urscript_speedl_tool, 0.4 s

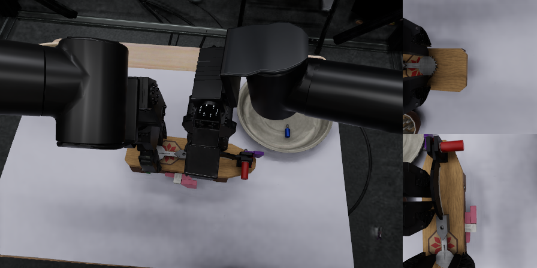R 14 638 259, -1 100 -1, -99 0 14, 6. L -91 638 245, 9 100 1, 11 -2 99, 32. Camera 759, 0 91 41, 100 0 0

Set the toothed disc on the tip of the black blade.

speedl(in_tool([0.000, -0.001, 0.000, 0.00, 0.00, 0.00]), a=5) # right
rq_move(242) # right
speedl(in_tool([-0.015, -0.001, -0.003, 0.00, -0.01, 0.01]), a=5) # left
rq_move(255) # left
